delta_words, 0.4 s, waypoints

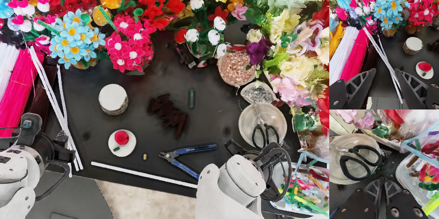R 203 1048 160, 40 86 33, 64 0 -77, 4. L -234 975 208, 10 84 54, 98 0 -18, 45. Camera 1059, 0 97 26, 100 0 0

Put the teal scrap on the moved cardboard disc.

R left 9 up 29 near 10 tipaway 0 close 4 L right 0 open 1
